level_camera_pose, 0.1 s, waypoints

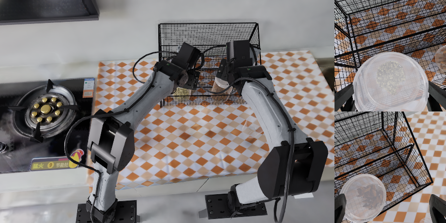R 265 609 483, 36 70 62, 89 -5 -46, 97. L 58 656 501, 15 79 59, 97 0 -26, 81. Camera 827, 0 88 47, 100 0 0
R566652371536570562589495454097 L514664375515579559597500474081

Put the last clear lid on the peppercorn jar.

R566652371536569562589496454098 L515665375516580557597500474040
